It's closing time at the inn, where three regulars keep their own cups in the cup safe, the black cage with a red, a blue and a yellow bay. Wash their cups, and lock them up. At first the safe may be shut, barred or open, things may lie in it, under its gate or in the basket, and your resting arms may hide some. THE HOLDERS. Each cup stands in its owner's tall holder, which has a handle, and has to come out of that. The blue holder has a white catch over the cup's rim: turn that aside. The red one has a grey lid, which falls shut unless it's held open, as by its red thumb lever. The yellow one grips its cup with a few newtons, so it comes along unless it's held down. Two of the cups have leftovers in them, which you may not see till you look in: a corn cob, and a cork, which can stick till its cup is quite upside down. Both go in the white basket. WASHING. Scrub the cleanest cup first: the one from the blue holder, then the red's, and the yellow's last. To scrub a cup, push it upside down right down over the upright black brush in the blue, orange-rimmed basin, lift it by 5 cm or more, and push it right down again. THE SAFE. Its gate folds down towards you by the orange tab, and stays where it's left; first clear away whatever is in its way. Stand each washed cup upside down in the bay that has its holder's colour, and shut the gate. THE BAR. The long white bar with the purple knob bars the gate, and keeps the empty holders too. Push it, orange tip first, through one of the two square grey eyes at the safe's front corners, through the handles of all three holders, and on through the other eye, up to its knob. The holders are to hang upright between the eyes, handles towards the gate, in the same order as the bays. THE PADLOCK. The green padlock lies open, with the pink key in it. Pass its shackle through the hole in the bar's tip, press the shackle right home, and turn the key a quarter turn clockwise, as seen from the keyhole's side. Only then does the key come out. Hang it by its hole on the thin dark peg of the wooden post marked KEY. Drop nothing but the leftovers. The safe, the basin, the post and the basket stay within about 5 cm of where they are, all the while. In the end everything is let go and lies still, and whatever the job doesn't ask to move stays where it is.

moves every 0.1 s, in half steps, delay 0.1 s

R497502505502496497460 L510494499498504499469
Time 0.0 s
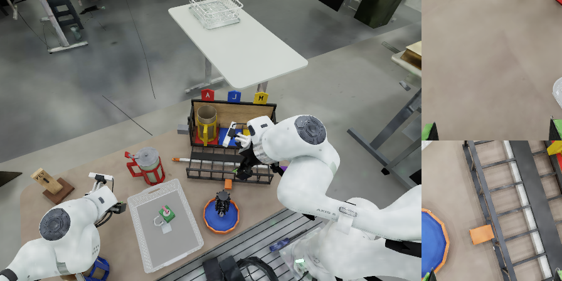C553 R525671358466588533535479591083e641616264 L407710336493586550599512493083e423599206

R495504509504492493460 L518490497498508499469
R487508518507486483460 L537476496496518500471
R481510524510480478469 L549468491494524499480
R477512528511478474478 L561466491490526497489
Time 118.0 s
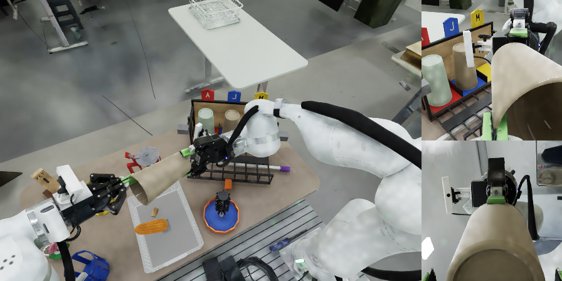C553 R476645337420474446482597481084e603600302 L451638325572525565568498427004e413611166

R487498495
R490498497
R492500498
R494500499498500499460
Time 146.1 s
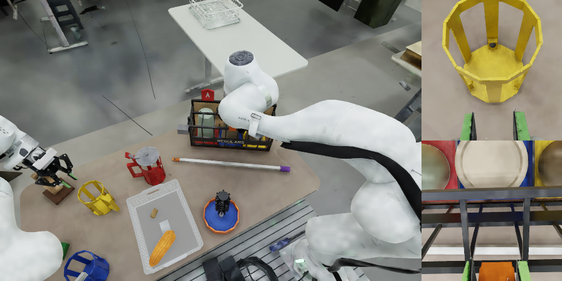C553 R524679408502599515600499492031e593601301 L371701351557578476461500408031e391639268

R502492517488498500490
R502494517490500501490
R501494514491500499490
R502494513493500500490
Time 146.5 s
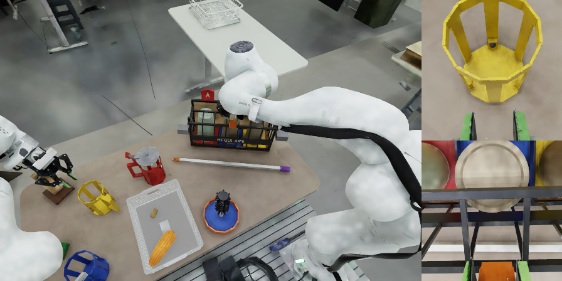C553 R525679411501600508600500492031e594601309 L371701351557578476461500408031e391639268

R502494513493500500490
R501492514493500500490
R501492510
R501494505
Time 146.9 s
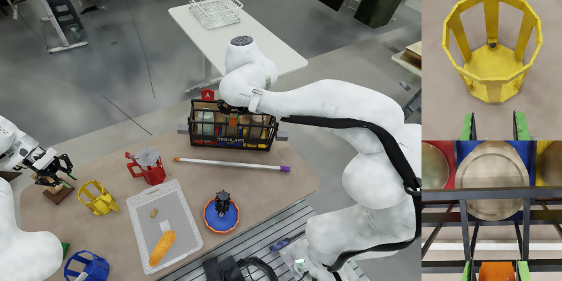C553 R525679413501600503600500492031e594602314 L371701351557578476461500408031e391639268

R502494501
R500494500
R500494500
R500494500
R500494500
R500494500
R500494500
R500494507
R502494513
R501494514
R502494517
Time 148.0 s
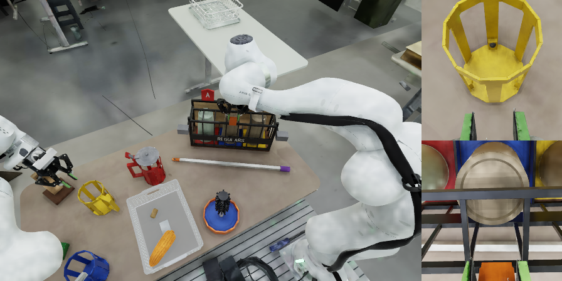C553 R525679415501600503600499492031e594602315 L371701351557578476461500408031e391639268

R502494520
R502494517
R502494520
R500500500500500500490
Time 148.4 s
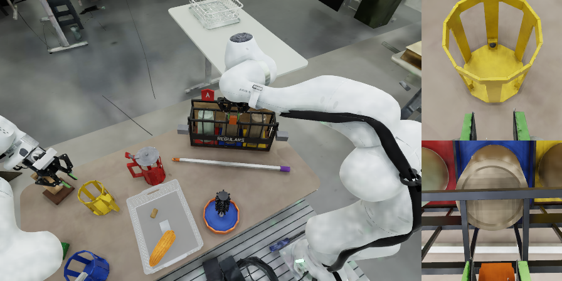C553 R525679416501600502600499492031e594603317 L371701351557578476461500408031e391639268

hold
hold
hold
hold
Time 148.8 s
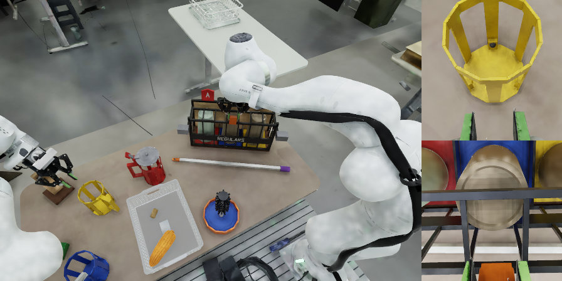C553 R525679416501600503600499492031e594603317 L371701351557578476461500408031e391639268

R500500500500500500518 L505508499
R500500500500500500518 L512514495
R500500500500500500518 L524530491
R501506498498500499511 L530538485
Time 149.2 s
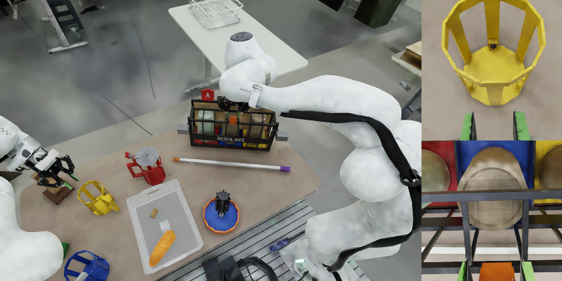C553 R525677416501600504600499492045e594603317 L373704351557578476461500408031e393637268

R499496497 L533544482
R497472501 L532544484501502503500
R503444490500506500494 L524534486
R508436479499512497494 L519526488
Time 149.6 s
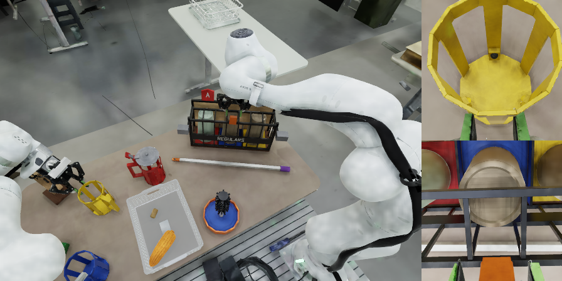C553 R525672416501600503600499490047e594602315 L380713348557579475460500408031e397631265

R517452463502524497495 L508514491
R521470456502532497500 L503506495e492492491
R526486451503536495500 L501502498500500500469e491496492
R529486450503536495500 L501500498500500500469
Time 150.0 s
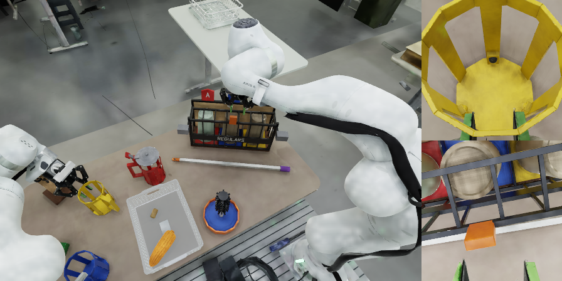C553 R529664409504600504596497472042e594601308 L381715347557579475460500408030e398630265

R527486449503536495500 L501500498500500500471
R527486449505538496500 L504500500500500500480
R527486449505538496500 L501500498500500500483
R527488449503538495500 L501500498500500500483
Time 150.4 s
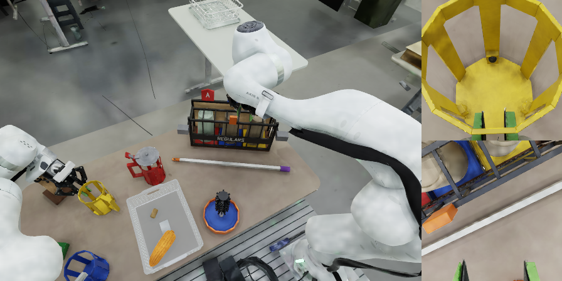C553 R535660397510599506582495443042e594601294 L381715347557579475460500408017e397629264

R526492451503538495500 L501492498500500500483
R523494456503536495500 L500486500
R515514467503532495500 L500472500
R506532478503532495500 L501462498
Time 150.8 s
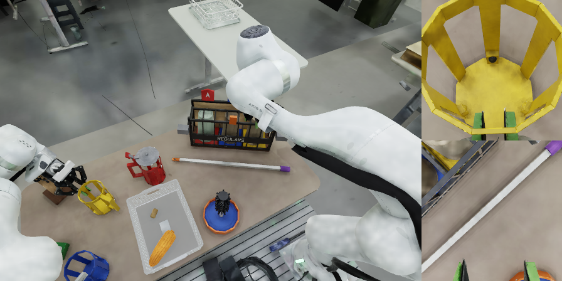C553 R540658389515599505566494425042e593602285 L381713347557579476461500408017e397629264

R496560495502530497500 L499466497
R494568503504526498500 L498476499
R490574506504526498500 L500492500
R488572505503526495500 Le489500496
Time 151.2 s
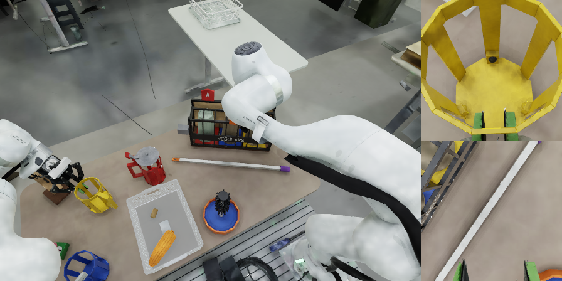C553 R539671387518598504545495411042e591603284 L381707347557579476461500408017e397628262

R488572505503526495500 Le489500496
R489570507505526496500
R490570506504526498500e500496532
R490572506502526497500e502494540
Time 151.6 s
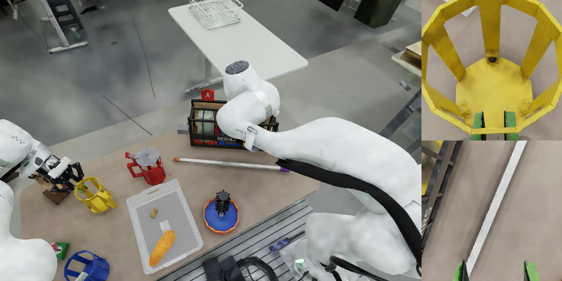C553 R537686388522598502527496404042e589602289 L381707347557579476461500408017e396628262

R490572506502526497500
R490572506503526495500 L497498498
R491566504505524496500
R490560506505522496500
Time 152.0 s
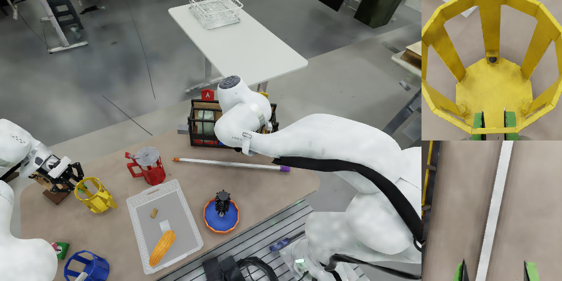C553 R535700388524597499507497400042e590601297 L381707347557579475461500408017e396628262

R494544506502516497500
R494534503501512498500
R494528503501512498500
R497528501501510498500
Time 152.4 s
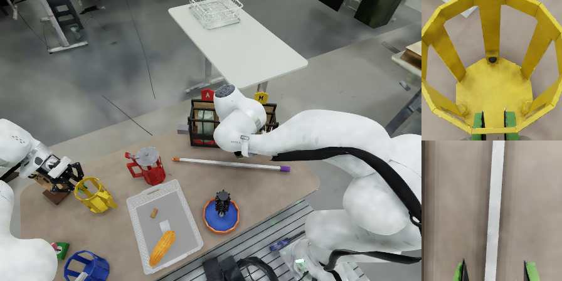C553 R534708389525597497496498400042e590601304 L381707347557579475461500408017e396628262

R497526501501508498500
R498518503501506498500
R497514501
R497514501501504498500
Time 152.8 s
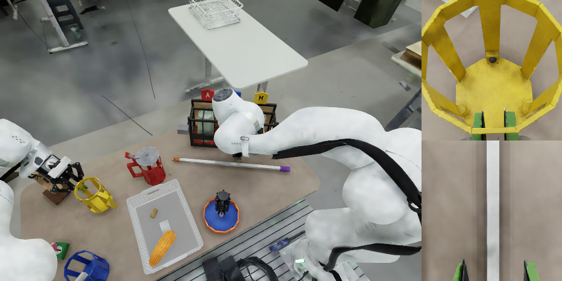C553 R533711389526596497492499400042e591602308 L381707347557579475461500408017e396628262

R499514502503506499500
R496518500503506499500
R497514501
R499508502
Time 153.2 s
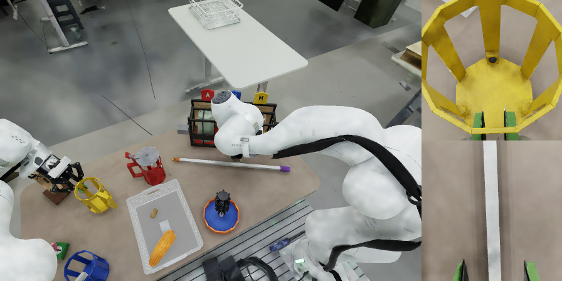C553 R533714389526596497489500401042e591602310 L381707347557579475460500408017e396628262

hold
hold
hold
R503510499
R507518500
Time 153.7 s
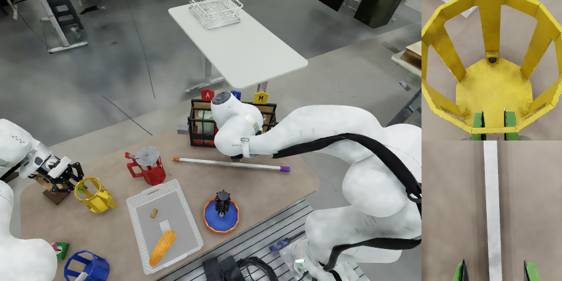C553 R533715389527596497488500401042e592602312 L381707347557579475460500408017e396628262

R516538500
R521552500
R522560501
R520558502
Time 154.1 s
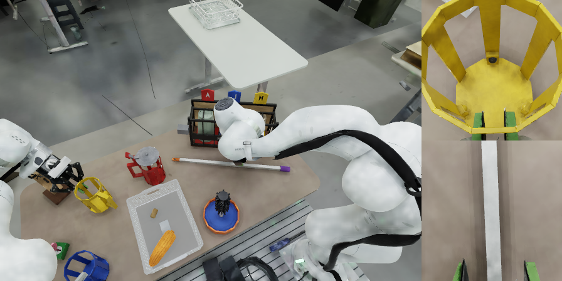C553 R537724389527596497488500401042e593603315 L381707347557579475460500408017e396628262

R515546502
R512536500
R507520500
R503510499
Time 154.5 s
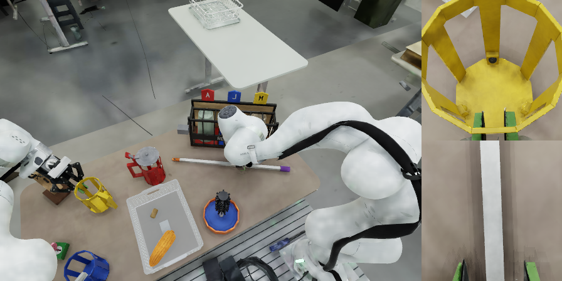C553 R539732389527596497488500401042e594603320 L381707347557579475460500408017e396628262

R500504500500500500460
R500502500500500500460
R500502500500500500461
R500502500500500500470
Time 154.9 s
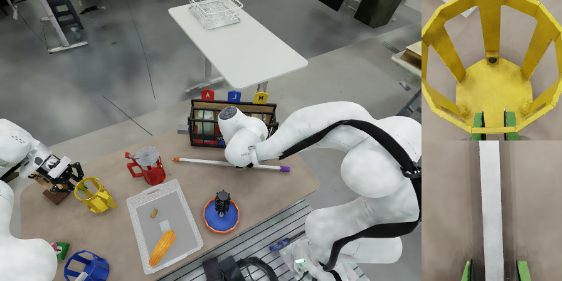C553 R539732389527596497488500401026e595604320 L381707347557579475460500408017e396628262

R500502500500500500479
R500502500500500500486
R500486500500500500486
R500470500500500500486
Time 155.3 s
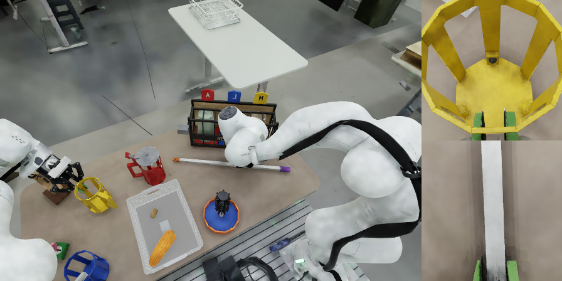C553 R539732389527596497488500401015e594603319 L381707347557579475460500408017e396628262

R501434498
R502414497
R500426496
R502452497
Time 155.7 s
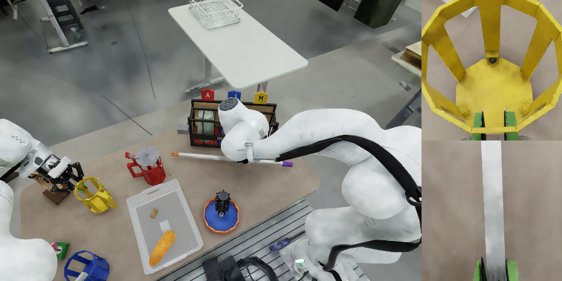C553 R539717389527596498488501401015e591602309 L381707347557579475460500408017e396628262

R503484499
R502494501e505500503
Re506500506
hold
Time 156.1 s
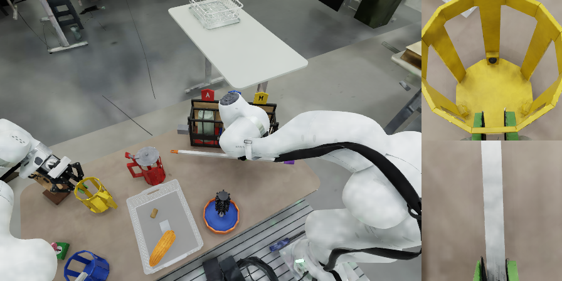C553 R539715389526596497488500401015e591601306 L381707347557579475460500408017e396628262

hold
hold
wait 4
R514488496
R526478492
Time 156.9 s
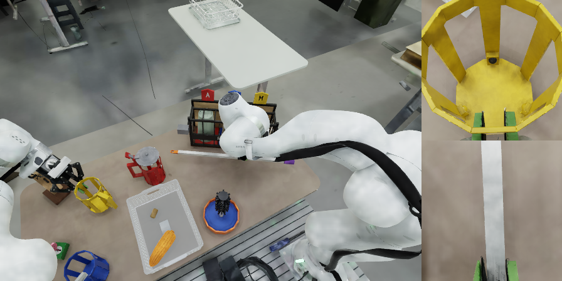C553 R540715389527596497488500401015e591601304 L381707347557579475460500408017e396628262

R553454485499498502490
R569442477
R582430474
R582430471499496502490
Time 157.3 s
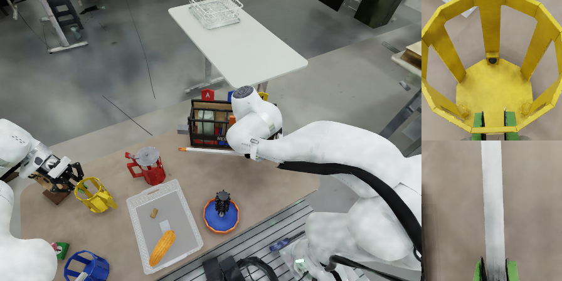C553 R551704386527596497489500401014e590602289 L381707347557579475460500408017e396628262

R581440476
R581446480
R574470488
R570484495
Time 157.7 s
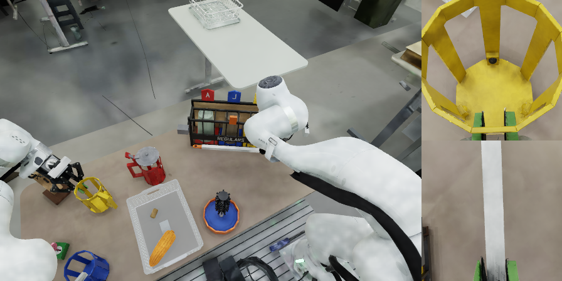C553 R569692382526596497491499400014e591605273 L381707347557579475460500408017e396628262

R542498499
R544500500
R555502502
R577502503
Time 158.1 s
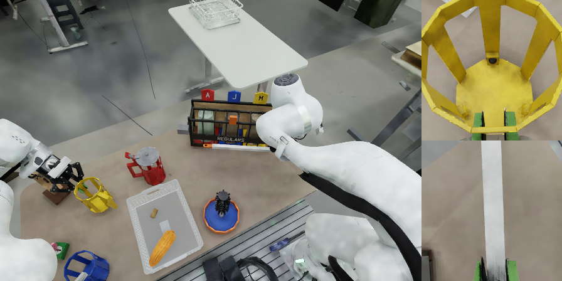C553 R581690381526596496491499400014e592607268 L381707347557579475460500408017e396628262

R572502503
R568502503
R569502501
R572502503
